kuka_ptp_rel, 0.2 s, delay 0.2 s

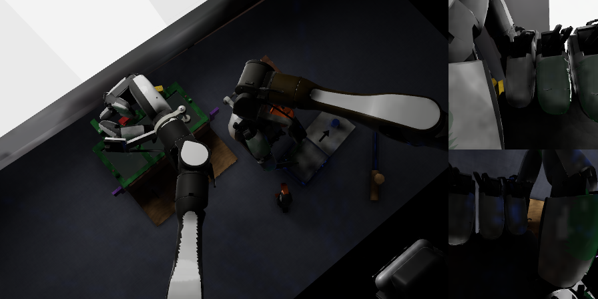R joints -13 -106 118 9 -75 -33, 390 -39 79, -78 49 -40, -38 14 91, 7, tips 30 89 67, 32 56 71, 19 75 5, 35 73 -7, 50 72 -24. L joints 20 -96 101 93 33 39, 661 176 154, 36 55 -75, 87 -49 6, 0, tips 39 -91 63, 36 -65 64, 19 -76 8, 34 -74 -5, 46 -74 -24. Camera 274 178 1218, 17 -14 -97, -62 -78 0

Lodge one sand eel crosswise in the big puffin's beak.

R: PTP_REL {A1 -0.48, A2 0.59, A3 -1.52, A4 0.38, A5 0.46, A6 0.66}
R: GRIP(0.0)
